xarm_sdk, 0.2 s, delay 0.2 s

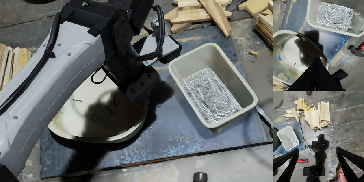R 272 -268 316, 48 2 -88, 2 -100 -1, 98. L 278 111 148, 10 -10 -99, -73 -68 -1, 2. Camera 0 0 719, 42 19 -89, 7 -98 -17
right.set_servo_cartesian([272.0, -268.4, 315.6, -179.2, -28.7, 0.6])
right.set_gripper_position(850)
left.set_servo_cartesian([278.4, 111.0, 148.1, -179.6, -8.0, -47.4])
left.set_gripper_position(21)

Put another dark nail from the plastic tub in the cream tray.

right.set_servo_cartesian([272.1, -268.3, 315.8, -179.2, -28.7, 0.7])
left.set_servo_cartesian([266.1, 216.9, 108.4, -180.4, -11.0, -29.9])
left.set_gripper_position(0)
